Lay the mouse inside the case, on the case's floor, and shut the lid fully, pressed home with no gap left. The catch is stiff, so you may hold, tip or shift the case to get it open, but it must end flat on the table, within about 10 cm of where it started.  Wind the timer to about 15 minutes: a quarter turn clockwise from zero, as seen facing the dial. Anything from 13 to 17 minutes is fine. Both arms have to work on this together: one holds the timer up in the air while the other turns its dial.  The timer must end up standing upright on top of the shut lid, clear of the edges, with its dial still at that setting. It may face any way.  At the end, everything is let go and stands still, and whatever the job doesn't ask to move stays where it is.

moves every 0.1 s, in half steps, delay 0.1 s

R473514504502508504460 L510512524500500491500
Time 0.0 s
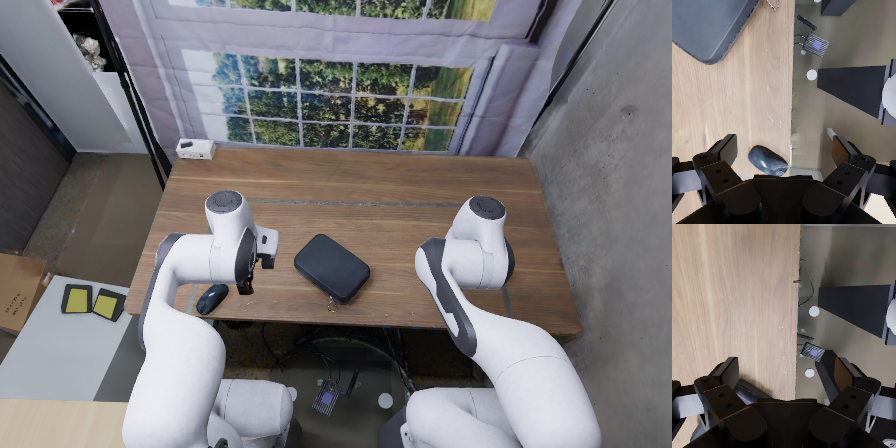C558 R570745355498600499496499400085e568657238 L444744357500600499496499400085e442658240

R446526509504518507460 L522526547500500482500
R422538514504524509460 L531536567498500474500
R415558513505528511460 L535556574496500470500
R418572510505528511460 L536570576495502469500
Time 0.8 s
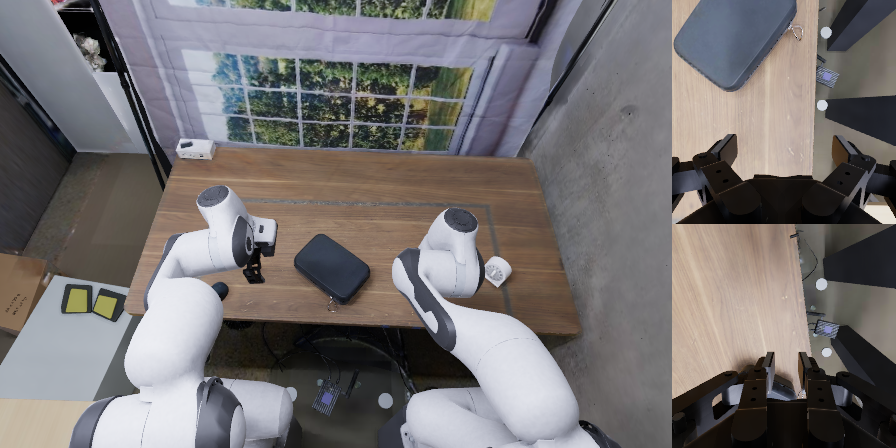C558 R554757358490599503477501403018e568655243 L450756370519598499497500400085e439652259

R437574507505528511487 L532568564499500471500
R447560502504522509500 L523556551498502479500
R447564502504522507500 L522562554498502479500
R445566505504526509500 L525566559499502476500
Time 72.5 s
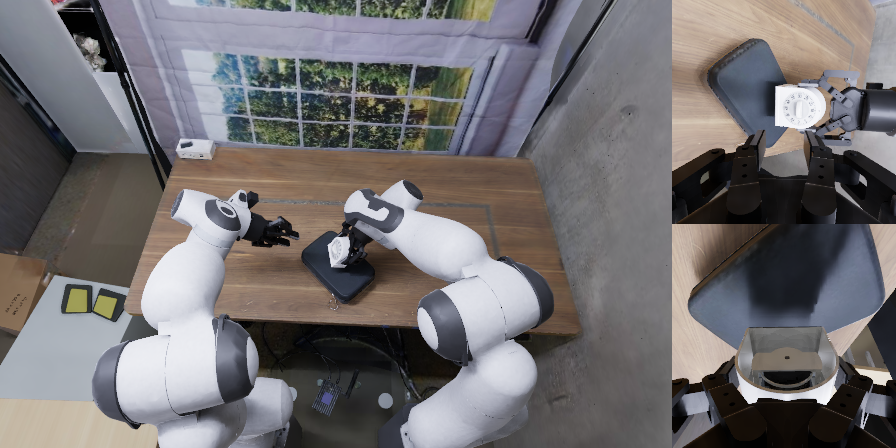C558 R503776394448585493515501401077e559656303 L467749389572569511568428510036e442650277

R494514510504502455490 L441488512504504498500
R493518513506504450490 L467496514504504500500
R491532513505504462490 L489502514504506500500
R491548513504504476490 L500504513503506501500
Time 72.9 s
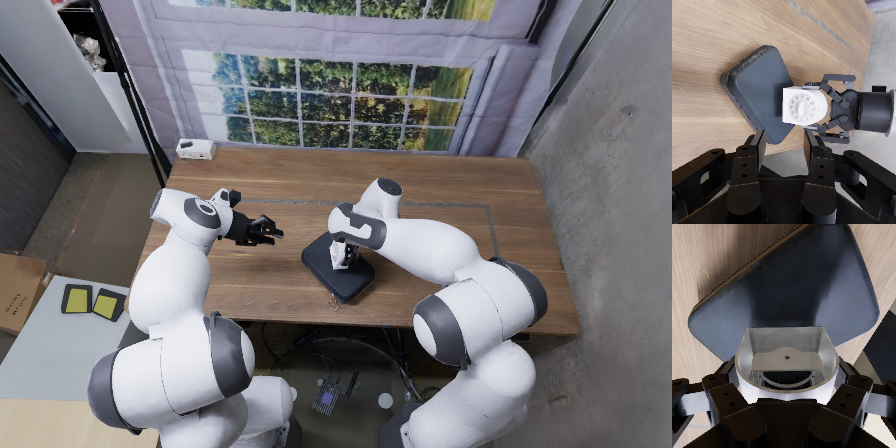C558 R503778393467594495516500401077e556657302 L457746388572568512568427510036e441650277

R496554515501504488490 L500504513502506499500
R504558518500504491490 L500504513502506499500
R506550517499504494490 L498504514503506501500
R503540514 L499504516
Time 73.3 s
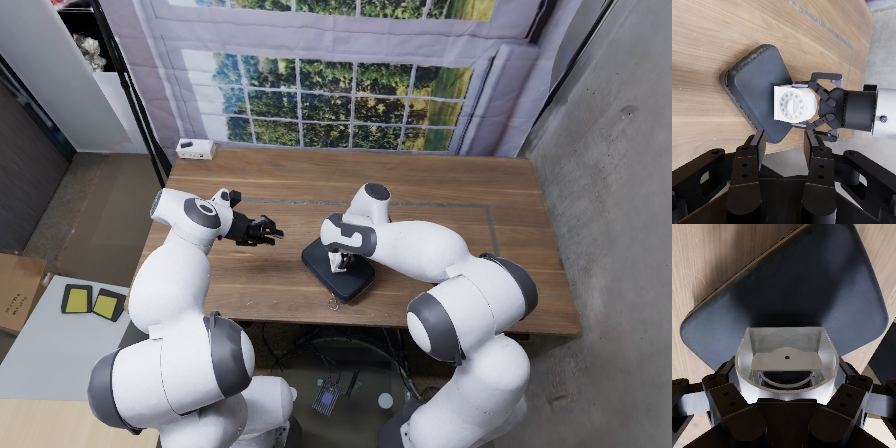C558 R502784393472596496515500401077e554658305 L458746388572568511568427510036e441650277

R500526513 L499504516
R498514514 L499504516
R498508514501500497514 L499506516
R498508514501500497508 L499506516
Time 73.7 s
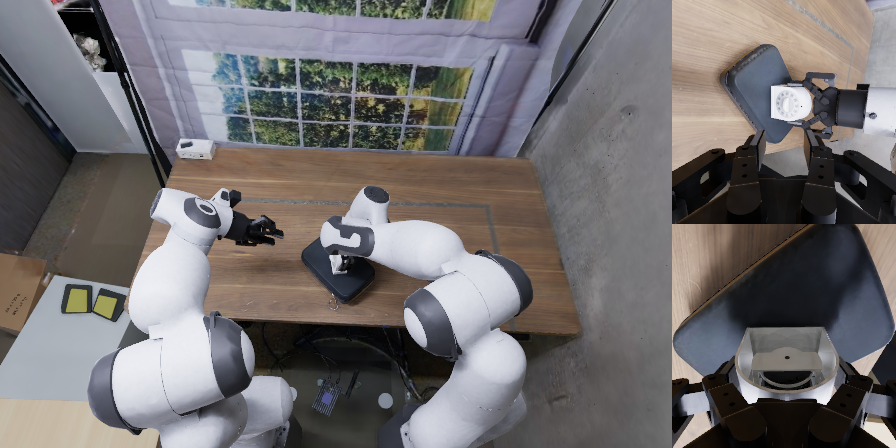C558 R502787393473596496515500401077e553659307 L458746388572568511568427510036e441650277

R498508514501500497508 L500506513
R497508513 L499506512
R497508513 L501504511
R497508513 L501504511
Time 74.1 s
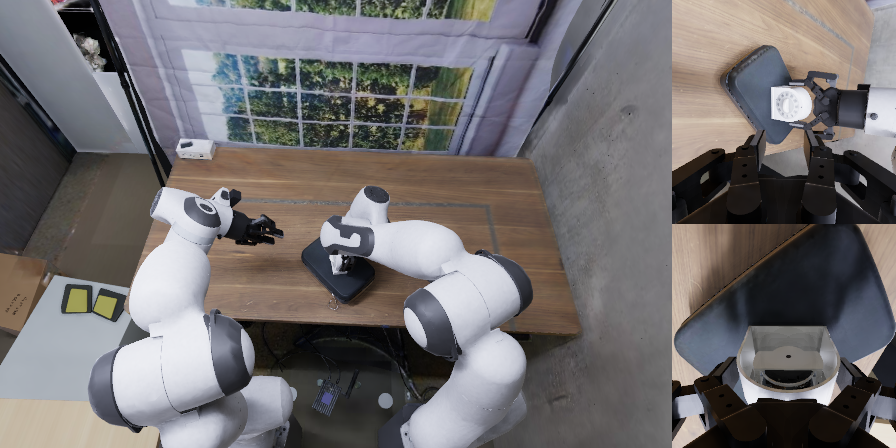C558 R502787394473596496515500401085e553659307 L457747389572569511568427509036e441650278

R499510512 L501504511
R498510510 L501504511
R498510510 L501504511
R498510510 L501504511
R498510510 L502504508
R505480511 L502502504
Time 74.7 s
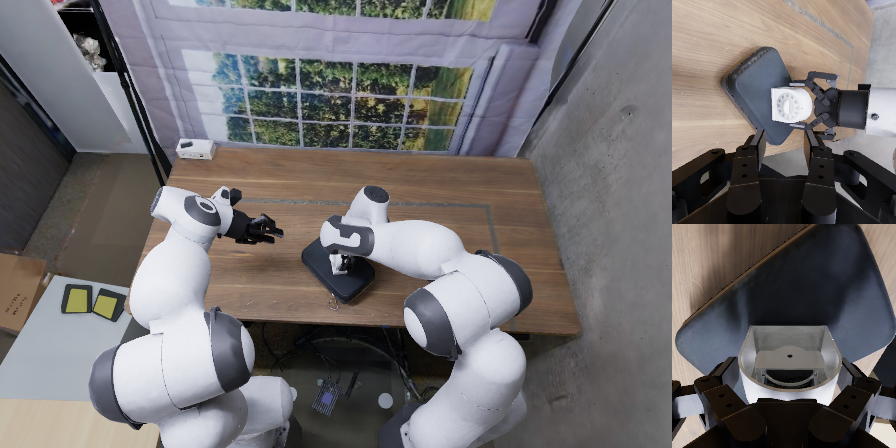C558 R502787394473596496515500401085e553659307 L457747390572569511568427508036e440650279

R514452511
R522424509
R528404502
R526408494
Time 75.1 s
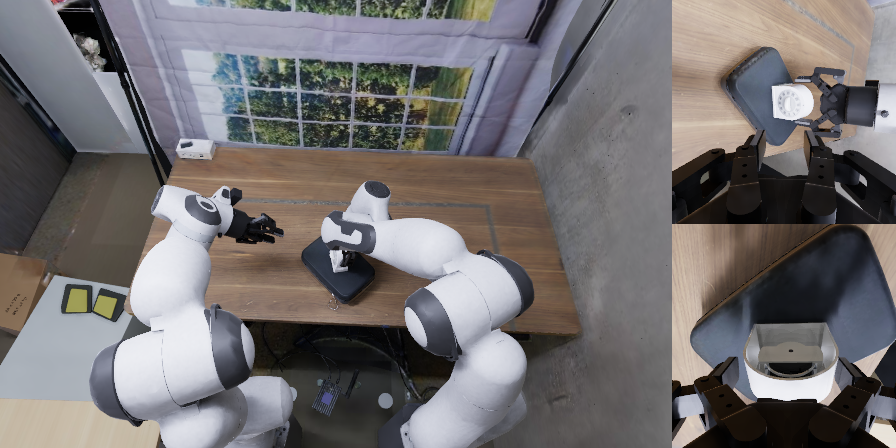C558 R503783397473596497515501401085e554658306 L457747390572569511568427507036e440650280

R525414487
R523428484
R523440484
R521450485496502496500
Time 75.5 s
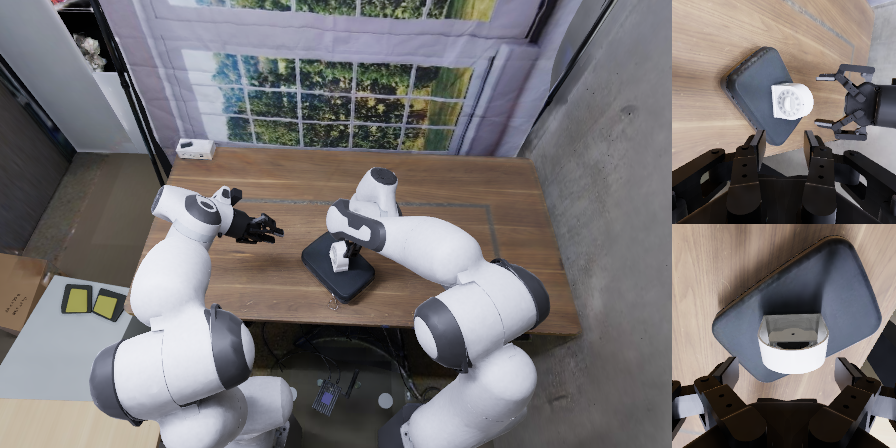C558 R505772398472596498515502401085e557656301 L457747390572569510568427507036e440650280

R520458486496502496500
R517464485496502496500
R515466486
R515468486
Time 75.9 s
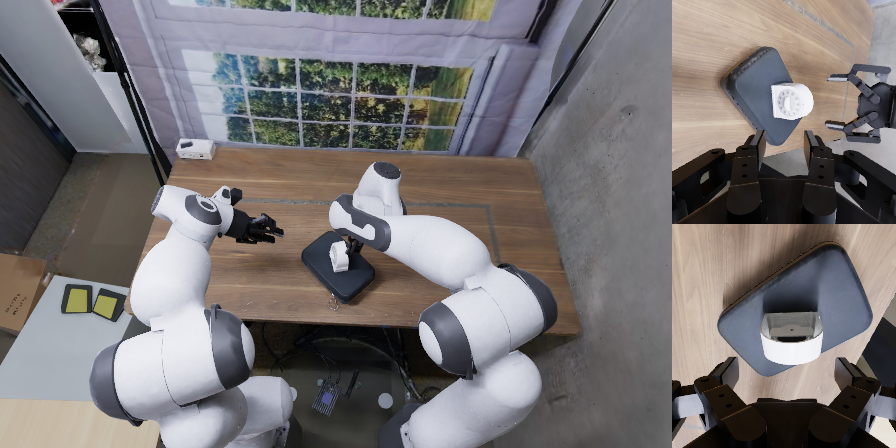C558 R507767398473596497516502401085e558655298 L458747390572569510568427507036e440650280

R515468486
R516468487
R515474486
R513480487
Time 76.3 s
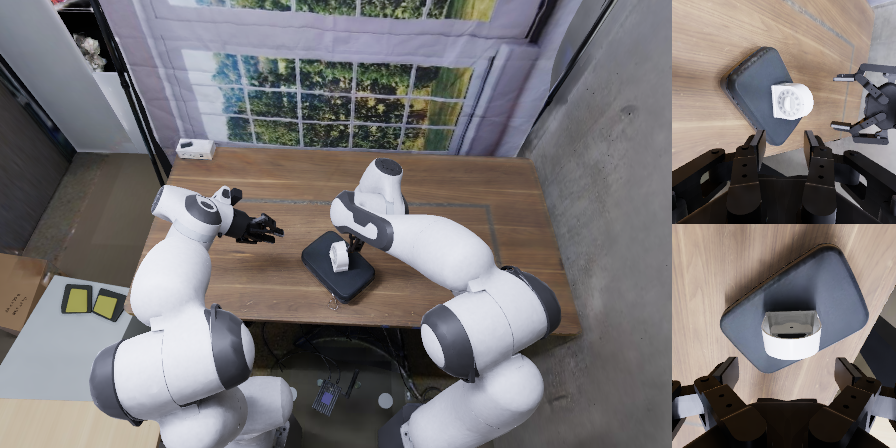C558 R508764398473596497516502401085e559654297 L458747390572569510568427507036e440650280

R513486485
R511488486
R511488486
R511488486
R511488486
R511488486
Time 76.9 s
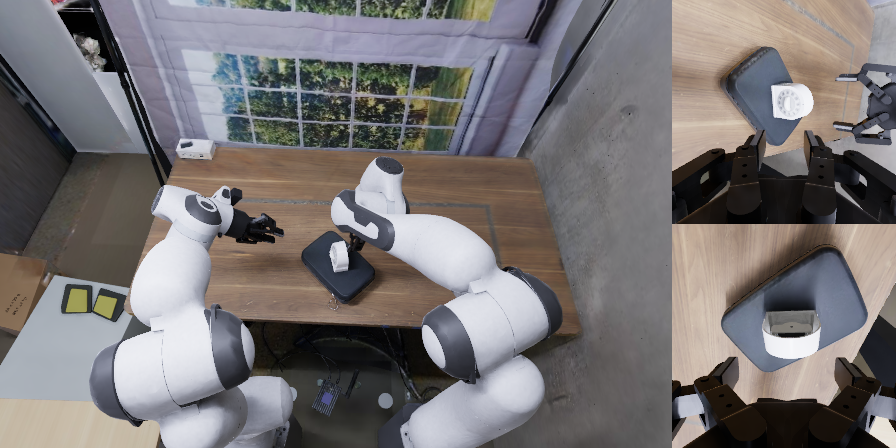C558 R508763398473596497516501401085e559654296 L458747390572569511568427507036e440650280

R510488488
R506492490
R504496494
R503502496
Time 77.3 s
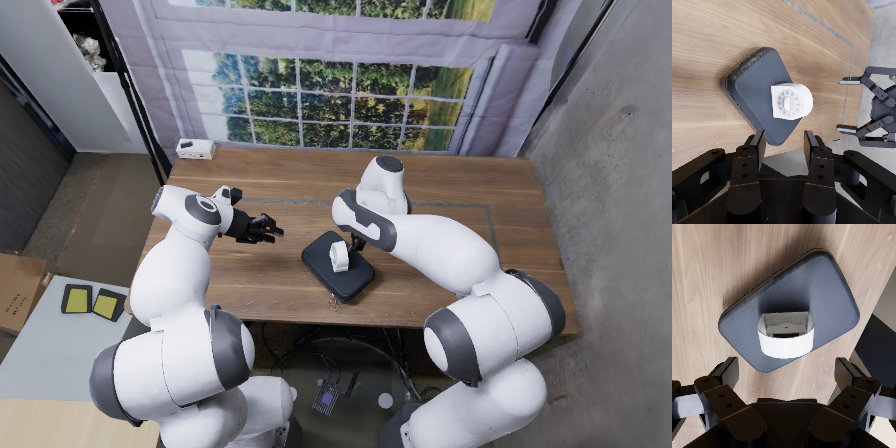C558 R509761397474597496515500401085e560654295 L458747390572569511568427507036e440650280

R501504497
R501506497
R501506497
R501506497
R501506497
R501506497
R501506497
R499504498
hold
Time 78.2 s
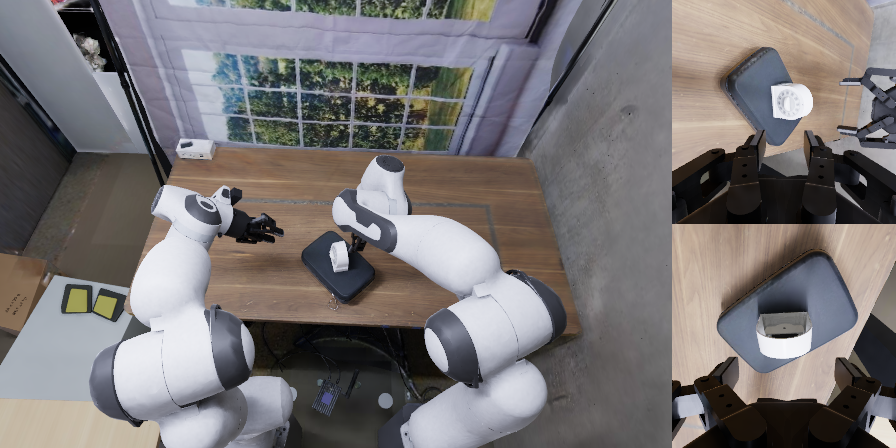C558 R509761396474597496515499401085e560653295 L457747390572569511568427507036e440650280

hold
hold
hold
hold
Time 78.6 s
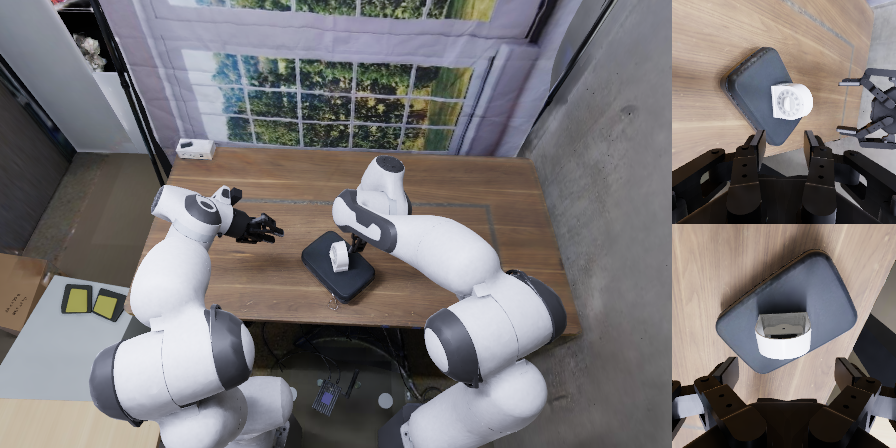C558 R509761396474597495515499401085e560653295 L457747390572569511568427507036e440650280

hold
hold
hold
hold
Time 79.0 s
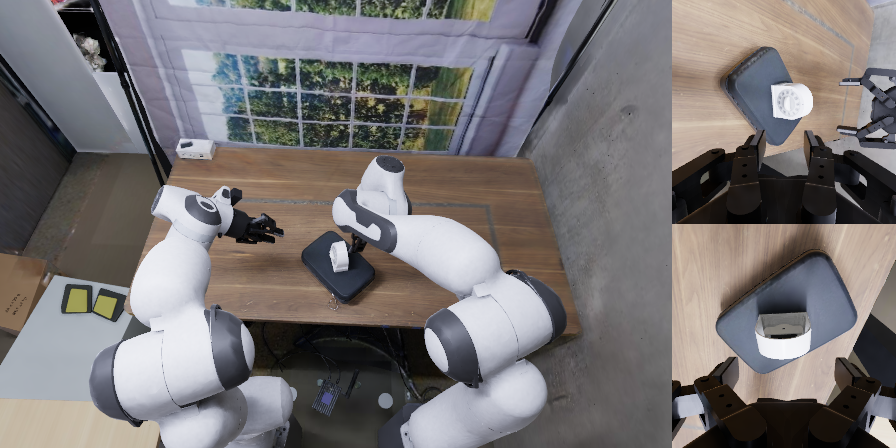C558 R509761396474597495515499401085e560653295 L458747390572569511568427507036e440650280

hold
hold
hold
hold
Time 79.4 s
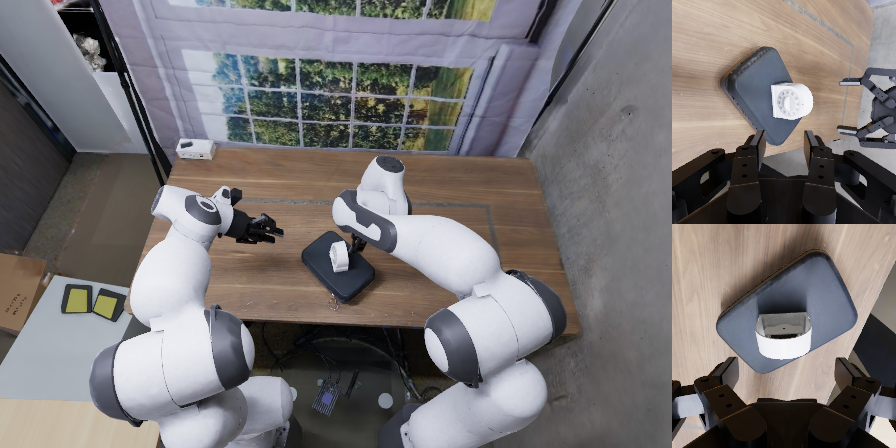C558 R509761396474597496515499401085e560653295 L458747390572569511568427507036e440650280

done
